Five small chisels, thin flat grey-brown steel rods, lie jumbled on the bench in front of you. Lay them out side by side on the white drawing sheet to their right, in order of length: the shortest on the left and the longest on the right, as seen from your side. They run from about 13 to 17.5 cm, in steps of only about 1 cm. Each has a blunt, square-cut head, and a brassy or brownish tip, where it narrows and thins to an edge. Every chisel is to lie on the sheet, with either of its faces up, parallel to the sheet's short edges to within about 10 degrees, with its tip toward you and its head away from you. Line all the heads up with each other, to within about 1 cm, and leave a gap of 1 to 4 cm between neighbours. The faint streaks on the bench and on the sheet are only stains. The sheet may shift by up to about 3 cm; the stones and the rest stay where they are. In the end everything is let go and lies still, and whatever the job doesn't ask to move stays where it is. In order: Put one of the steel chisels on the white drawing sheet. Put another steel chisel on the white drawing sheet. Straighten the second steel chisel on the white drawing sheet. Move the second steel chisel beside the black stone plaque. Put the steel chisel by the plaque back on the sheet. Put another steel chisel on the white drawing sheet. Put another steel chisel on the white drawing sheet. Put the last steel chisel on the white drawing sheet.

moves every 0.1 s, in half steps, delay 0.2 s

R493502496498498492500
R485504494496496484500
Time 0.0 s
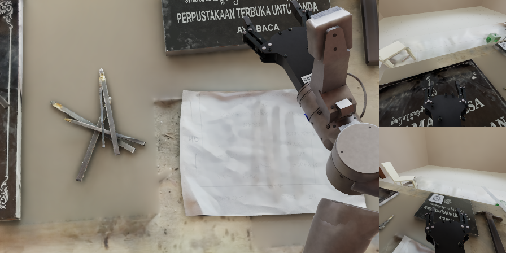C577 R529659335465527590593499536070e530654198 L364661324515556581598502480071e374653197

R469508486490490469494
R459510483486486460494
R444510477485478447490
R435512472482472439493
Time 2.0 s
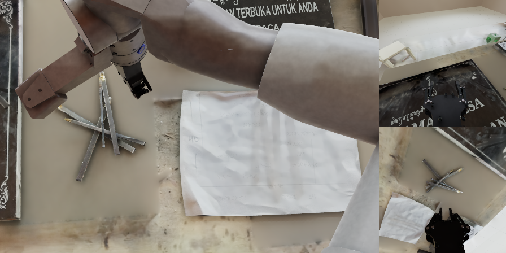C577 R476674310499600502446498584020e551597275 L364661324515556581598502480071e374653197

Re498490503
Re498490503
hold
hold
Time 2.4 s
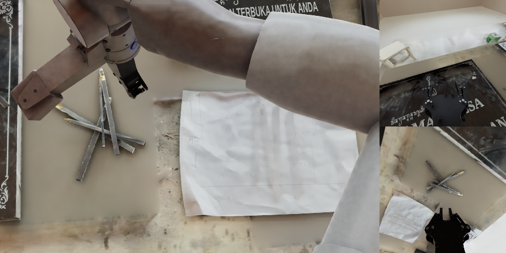C577 R475674310500600500443500582019e548595277 L364661324515556581598502480071e374653197

hold
R497502489500486500500
R494504478500472500500
R492506463500456500500
R491508456500444500500e497464505
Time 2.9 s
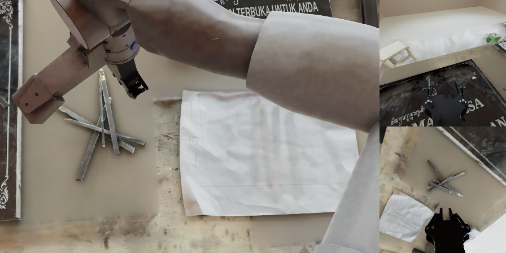C577 R474674309500600500437500578019e548594277 L364661324515556581598502480071e374653197

R488512442500430500500e493456508
R490512438502420497500
R487516435501418498500
R484520435500420500500
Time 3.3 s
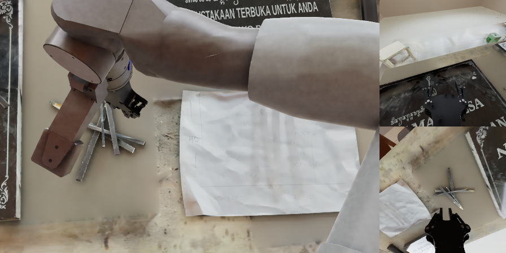C577 R472676299499600500410500544019e548589278 L364661324515556581598502480071e374653197

R489524447498432499500e477472512
R492528458498444499500e471468513
R499522481501460498500
R501520487501472498500
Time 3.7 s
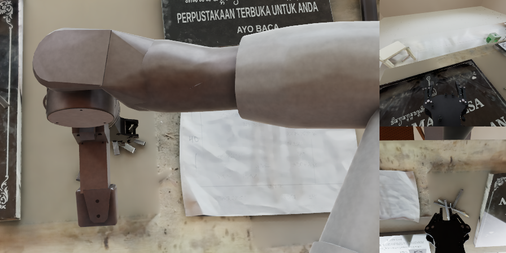C577 R469681287499600499400499492019e545587279 L364661324515556581598502480071e374653197

R500512496500486500500
R500506496e491486504
Re492486502
hold
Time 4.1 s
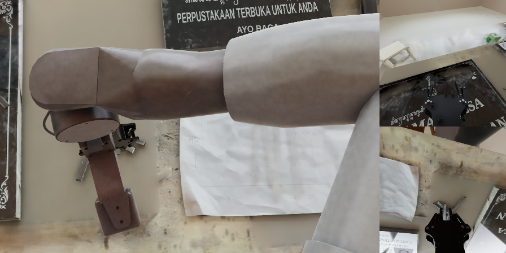C577 R469684285500600500403500475019e542585280 L364661324515556581598502480071e374653197

hold
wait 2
R500508500495500497500
R498518499490500497500
R499526502490500497500
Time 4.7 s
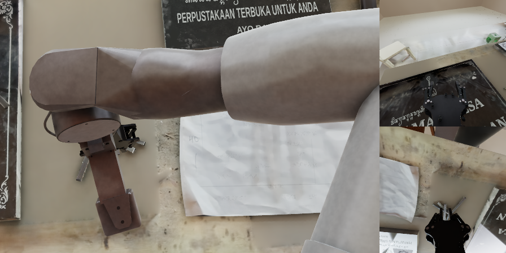C577 R469684285500600499403500475019e541583281 L364661324515556581598502480071e374653197

R499528497489500498500e477500507
R499526497494500499500e480494507
R503522502
R502514501
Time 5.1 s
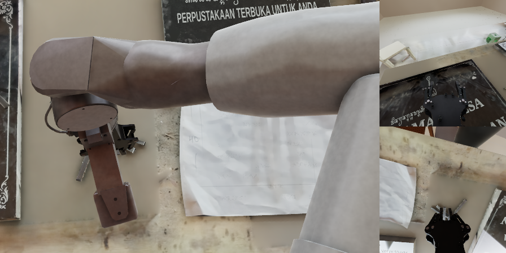C577 R468689285502600492403500475019e538584282 L364661324515556581598502480071e374653197

R501510498
R500508500500500500490
R500508500500500500490
R501504498500500500485
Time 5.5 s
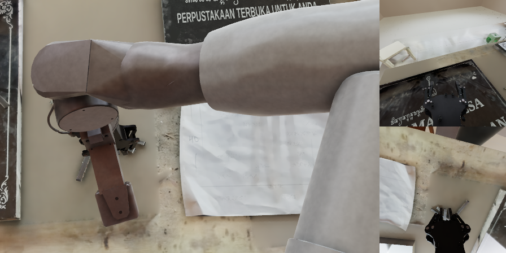C577 R468691285502600493403500475017e537584283 L364661324515556581598502480071e374653197

R501502498500500500490e495492501
R501502498500500500492e495492501
R501502498498500499492
R501502498498500499492
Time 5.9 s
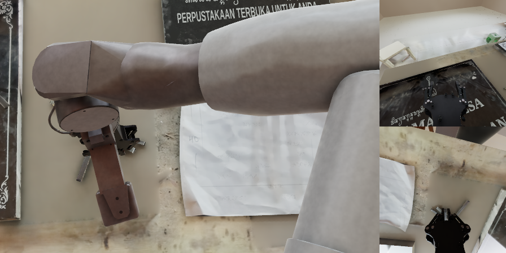C577 R468692286502600493403500475009e536584283 L364661324515556581598502480071e374653197

R503496490
R508490482
R511470477503500502492
R514452480508500502492
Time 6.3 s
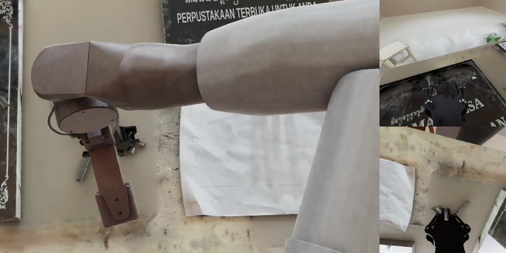C577 R469691284502600492403500475009e536583283 L364661324515556581598502480071e374653197

R511450490510500503492
R504454500511500504492
R500472504508500502492
R498488503e498482499
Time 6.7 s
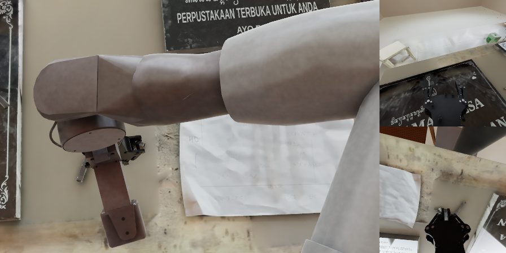C577 R471684280501600497403500475009e541579281 L364661324515556581598502480071e374653197

R498496503e495486501
hold
hold
hold
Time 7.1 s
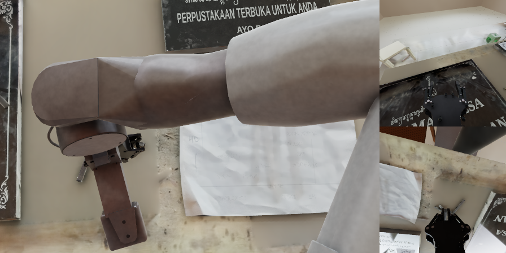C577 R471682281500600499403500475009e542576280 L364661324515556581598502480071e374653197

hold
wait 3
R513498505500516500492
R524494510500532500492
R542494515501550498492
